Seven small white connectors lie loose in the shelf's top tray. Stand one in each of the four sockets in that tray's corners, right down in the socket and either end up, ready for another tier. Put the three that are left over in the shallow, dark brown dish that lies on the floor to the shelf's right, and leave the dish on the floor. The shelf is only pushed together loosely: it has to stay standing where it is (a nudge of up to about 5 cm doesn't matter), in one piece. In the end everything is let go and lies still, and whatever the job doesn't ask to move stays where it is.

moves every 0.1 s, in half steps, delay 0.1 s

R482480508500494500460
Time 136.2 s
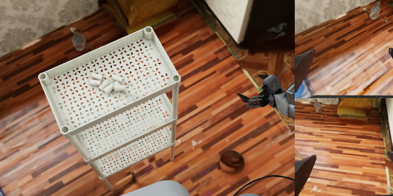C567 R570813395448558563577500564102e622773258 L337820373506559580600498495102e383788239

R462462513502486501460
R441438521503478502460
R431428522501476503460e534442571
R428418523502476501462e536428577
R431422519503474499475
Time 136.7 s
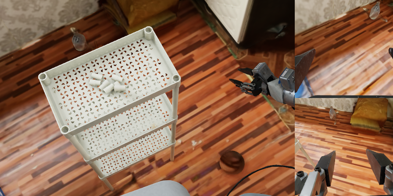C567 R555797399437556553564500577032e627764271 L337820373506559580600498495102e383788239

R432420513503474499490
R434414514504476500500
R435410508503478499500e512414565
R439412506504480498500e509402563
R441410502506480494500
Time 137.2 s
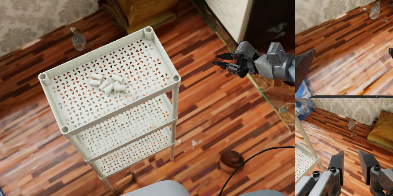C567 R536774401426555539545498589023e631744288 L337820373506559580600498495102e383788239

R443410499505480496500
R445404495505482496500
R448406493506484494500
R450402487506484494500
R452400483506486494500
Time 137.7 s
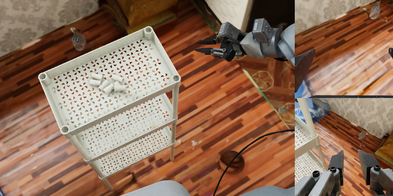C567 R521750398423557528529492595023e629723300 L337820373506559580600498495102e383788239

R458398480506488494500
R461396475505488496500
R465394472505490496500
R470396468505492496500e478426501
R470396461505492496500e479426492
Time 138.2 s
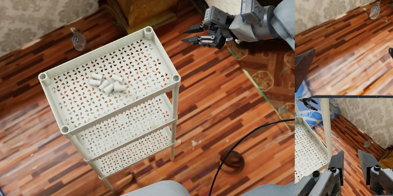C567 R510724390422559522519488598023e623705304 L337820373506559580600498495102e383788239

R473400459505494496500
R469406454504494498500
R462410450502494497500e473428479
R460438451500494496500e472426477
R463464457500494496500
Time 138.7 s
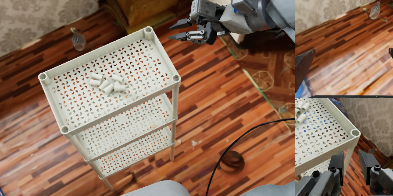C567 R500701377423562518512485598023e617688301 L337820373506559580600498495102e383788239

R460490458497494494500
R452500451495492492500e468444483
R452504448493492491500e460434477
R458508452493494489500
R460508451493492489500
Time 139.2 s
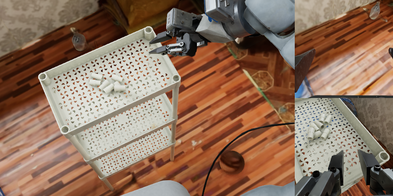C567 R489700366427567510505490599023e609674297 L337820373506559580600498495102e383788239

R457508447491492488500
R461508449491494488500e447438471
R467506457494496490500e447438460
R481506470496498491500
R491506483
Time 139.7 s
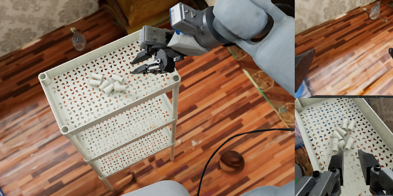C567 R479702354433574502499496600023e598662292 L337820373506559580600498495102e383788239

R490504485498500496500e471470471
R488504481496500495500e461462463
R491506483
R493506489497500498500
R491504488e464472470
